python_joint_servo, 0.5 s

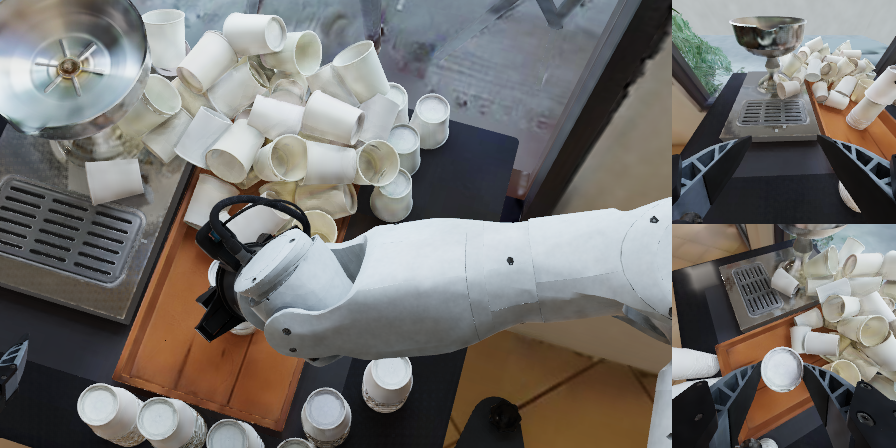R joints 9 -75 -19 -105 133 26 -47, 395 122 165, 36 35 -86, 71 -71 1, 44. L joints 102 -73 -140 -114 18 38 -83, 352 398 152, 74 -32 -59, -39 -92 2, 80. Camera 114 24 1061, 36 -2 -93, -6 -100 0
right.servo_j([0.156, -1.302, -0.339, -1.832, 2.320, 0.459, -0.816])
right.gripper.move(0.044)
left.servo_j([1.780, -1.283, -2.442, -1.985, 0.315, 0.660, -1.451])
left.gripper.move(0.080)

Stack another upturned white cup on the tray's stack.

right.servo_j([0.060, -1.336, -0.407, -1.778, 2.215, 0.401, -0.774])
right.gripper.move(0.042)
